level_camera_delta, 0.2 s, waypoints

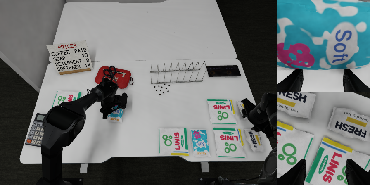R 464 718 245, 21 98 7, 33 0 -94, 51. L -181 839 367, -20 98 2, -9 0 -100, 52. Camera 861, -2 88 48, 100 2 0

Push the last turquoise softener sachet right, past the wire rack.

R500500499500501499501 L570510490499499498500
